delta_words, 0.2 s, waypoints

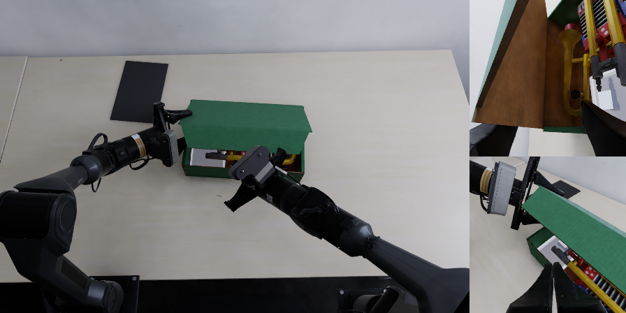R -3 697 270, -58 56 59, 70 -2 72, 0. L -125 763 404, 73 38 56, 2 82 -58, 64. Camera 911, -1 92 39, 100 1 0

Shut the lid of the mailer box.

R right 0 L left 2 down 14 near 9 ccw 1 tipleft 4 open 1
